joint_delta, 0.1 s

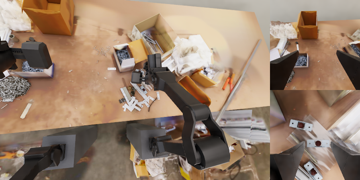R joints 6 99 53 -25 4 11, 351 -203 20, 33 -4 -94, -9 -100 1, 58. L joints 1 69 73 -43 1 1, 351 234 291, 77 0 -63, -1 -100 0, 86. Camera 141 -21 630, 23 -18 -96, -4 -98 17

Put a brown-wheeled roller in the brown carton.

R500500500499500500499
